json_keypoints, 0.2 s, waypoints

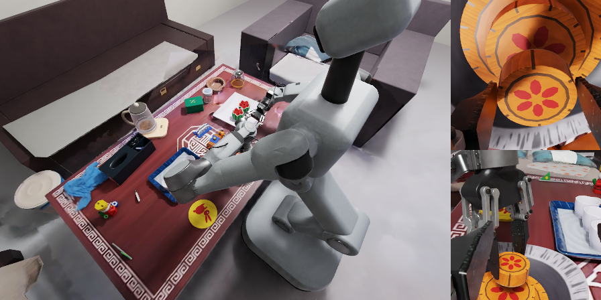R 318 -88 212, -4 99 -10, 99 5 13, 67. L 289 26 94, 22 -16 -96, 50 87 -3, 49. Camera -49 535 1035, 36 -43 -83, -76 -65 0
{"right": {"points": [322.0, -207.3, 224.4, 274.6, -90.2, 206.5, 360.9, -85.9, 217.7]}, "left": {"points": [263.3, 45.9, 209.4, 306.5, 56.4, 92.7, 271.9, -3.7, 95.0]}}

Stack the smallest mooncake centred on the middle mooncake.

{"right": {"points": [321.5, -210.1, 224.6, 273.8, -92.9, 206.5, 361.2, -88.8, 217.7]}, "left": {"points": [263.1, 46.5, 203.6, 303.6, 53.6, 87.4, 275.3, 4.7, 88.3]}}
